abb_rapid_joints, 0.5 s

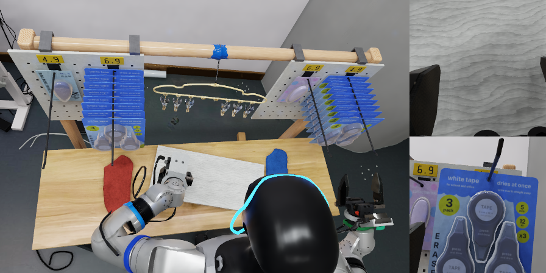R joints 20 -40 -9 12 79 -62 51, 187 -338 303, 83 9 55, 5 -99 10, 80. L joints -29 49 -45 -16 -77 31 46, 272 103 66, 63 -14 -77, -21 -98 0, 63. Camera -5 194 939, 41 -19 -89, -4 -98 19
T_ROB_R: MoveAbsJ [20.2,-40.1,-9.3,11.7,78.5,-61.9,51.0], vmax, fine, tool0;
T_ROB_R: g_MoveTo 79.6;
T_ROB_L: MoveAbsJ [-29.4,48.7,-45.1,-16.0,-77.4,31.1,46.0], vmax, fine, tool0;
T_ROB_L: g_MoveTo 63.3;

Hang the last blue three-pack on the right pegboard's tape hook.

T_ROB_R: MoveAbsJ [21.3,-40.1,-9.2,11.3,78.0,-62.1,49.9], vmax, fine, tool0;
T_ROB_R: g_MoveTo 79.5;
T_ROB_L: g_MoveTo 64.1;
